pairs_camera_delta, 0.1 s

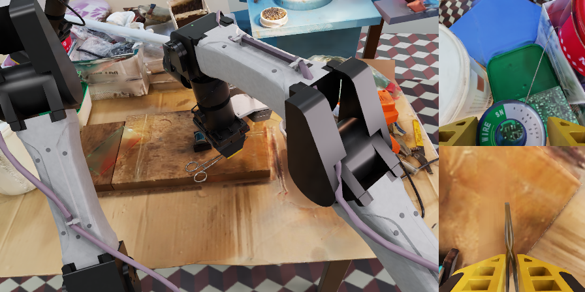R 16 6 656, 19 63 75, 53 57 -62, 7. L -383 -189 696, -57 45 69, 26 -69 67, 52. Camera 573, -12 -64 -76

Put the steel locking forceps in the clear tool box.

R: position x=-4 y=-10 z=-4 rotation rx=+1.9 ry=-0.9 rz=+0.5 grip=-7 | L: position x=-10 y=+10 z=+10 rotation rx=-1.8 ry=-3.3 rz=-0.2 grip=-12
